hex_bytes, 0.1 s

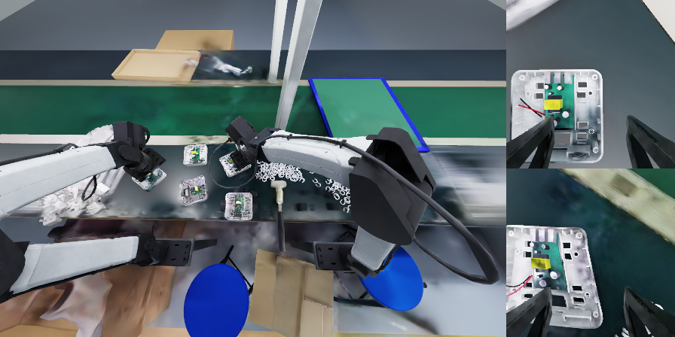R -43 511 292, -26 89 38, 82 -1 57, 64. L -414 508 246, -38 88 27, 59 0 81, 65. Camera 562, -1 91 42, 100 1 0

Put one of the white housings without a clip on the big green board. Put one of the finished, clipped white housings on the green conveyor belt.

7FA8048008008008005AB8008008008008008005A4
